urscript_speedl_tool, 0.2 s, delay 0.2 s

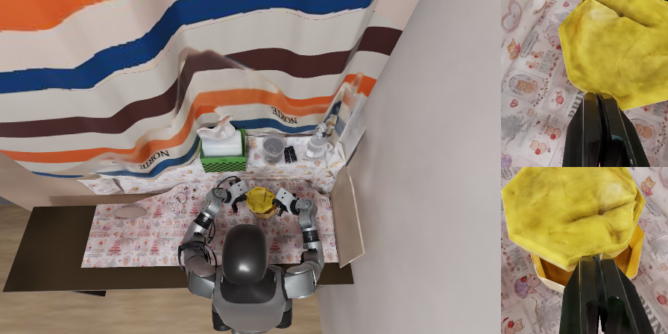R 90 1105 432, -70 60 38, 48 1 88, 0. L -25 1102 450, 67 70 24, 35 -1 -94, 0. Camera 1186, 0 88 48, 100 1 0

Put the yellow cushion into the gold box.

speedl(in_tool([-0.008, 0.018, -0.010, 0.00, 0.00, 0.00]), a=5) # right
rq_move(255) # right
speedl(in_tool([0.015, 0.000, 0.016, -0.01, 0.01, 0.02]), a=5) # left
rq_move(255) # left
